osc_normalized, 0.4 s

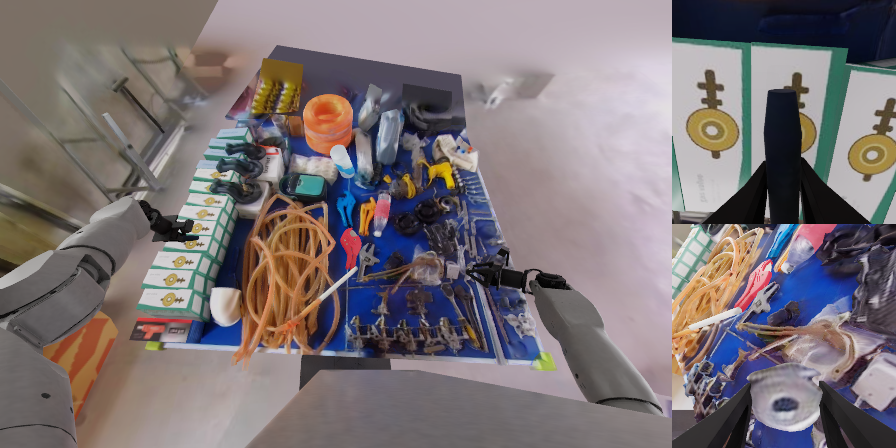R 428 -438 192, 41 74 -52, 49 -67 -56, 50. L 559 662 189, 2 -13 -99, -100 -2 -2, 23. Base. Head 0 60. Camera 162 60 997, 50 0 -87, 0 -100 0

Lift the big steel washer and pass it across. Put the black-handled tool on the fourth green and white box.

[0.261, 0.581, 0.067, 0.173, 0.087, -0.035, 0.84, 0.006, -0.090, -0.178, -0.005, 0.023, -0.038, 1.00, 0.000, 0.000, 0.000, 0.000, 0.000]
